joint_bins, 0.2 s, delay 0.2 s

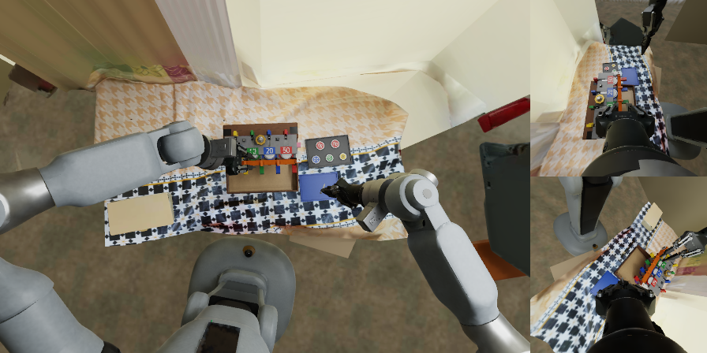R joints 22 26 -64 101 9 25 -66, 443 -199 217, 3 46 -89, 55 74 40, 2. L joints -50 -57 108 -97 -85 22 27, 490 18 208, 10 -50 -86, -98 -19 -1, 23. Camera 364 -40 1082, 10 2 -99, 18 -98 0

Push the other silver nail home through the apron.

118 132 128 115 160 115 136 0 128 128 128 128 128 128 128 56
